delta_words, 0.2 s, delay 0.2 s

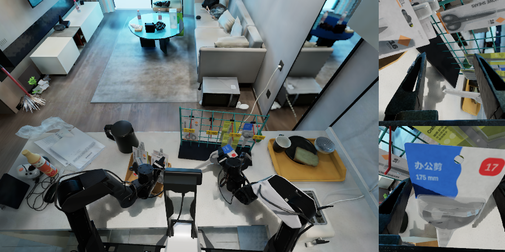R 180 777 435, 0 40 92, 63 71 -31, 84. L -122 792 408, 25 41 88, 49 -83 25, 47. Camera 1051, 1 79 62, 100 -1 0

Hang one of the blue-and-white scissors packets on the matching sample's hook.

R right 32 up 6 tipaway 3 ccw 2 tipright 14 close 41 L left 33 down 8 away 6 tipaway 3 cw 8 tipleft 15 open 1
